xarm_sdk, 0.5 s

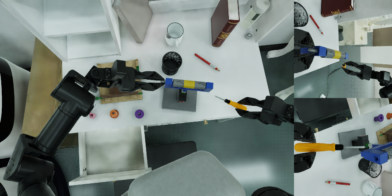R 300 -341 167, 33 44 -84, 89 -43 13, 21. L 416 -37 231, -6 -94 -35, -100 6 -1, 11. Camera 201 41 1003, 20 -2 -98, -10 -99 0
right.set_servo_cartesian([300.1, -340.9, 166.6, 171.2, -32.1, 69.0])
right.set_gripper_position(189)
left.set_servo_cartesian([416.3, -37.4, 230.6, -178.4, -69.7, -95.1])
left.set_gripper_position(100)

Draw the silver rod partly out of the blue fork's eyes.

right.set_servo_cartesian([288.0, -341.3, 166.2, 171.1, -32.0, 68.7])
right.set_gripper_position(0)
left.set_servo_cartesian([416.2, -38.1, 230.4, -178.4, -69.6, -95.0])
left.set_gripper_position(292)
